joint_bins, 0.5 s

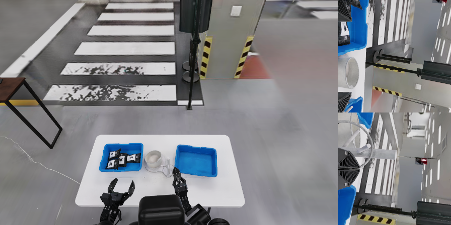R joints 16 -22 30 -112 -4 -2 -21, 442 -65 190, 97 25 -5, 25 -96 8, 5. L joints 46 2 14 -139 18 10 -19, 365 244 241, 97 -21 -14, -19 -97 16, 108. Camera -65 -43 1342, 66 2 -75, 2 -100 -1

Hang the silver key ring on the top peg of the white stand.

123 131 129 142 128 120 130 0 128 128 128 128 128 128 128 255
